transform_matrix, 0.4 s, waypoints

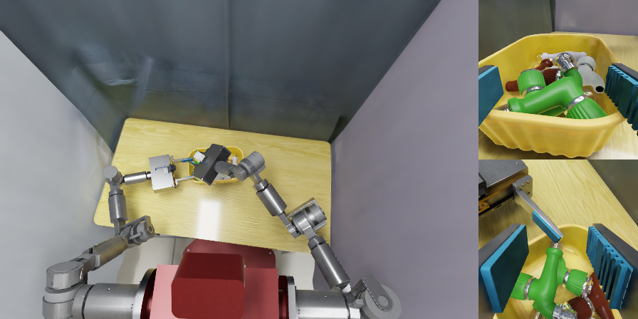R 489 136 141, 44 60 -67, 86 -50 12, 42. L 473 161 73, 27 -95 -13, -96 -28 0, 74. Camera 76 -43 1124, 39 0 -92, 3 -100 1
right matrix: 0.263 0.861 0.435 0.489 0.628 -0.495 0.600 0.136 0.733 0.116 -0.671 0.141; gripper: 0.042
left matrix: 0.035 -0.961 0.274 0.473 -0.122 -0.276 -0.953 0.161 0.992 0.000 -0.127 0.073; gripper: 0.074

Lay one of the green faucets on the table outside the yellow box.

right matrix: 0.267 0.860 0.435 0.488 0.625 -0.498 0.601 0.134 0.733 0.112 -0.671 0.129; gripper: 0.043
left matrix: 0.035 -0.963 0.268 0.471 -0.158 -0.271 -0.950 0.162 0.987 -0.009 -0.162 0.067
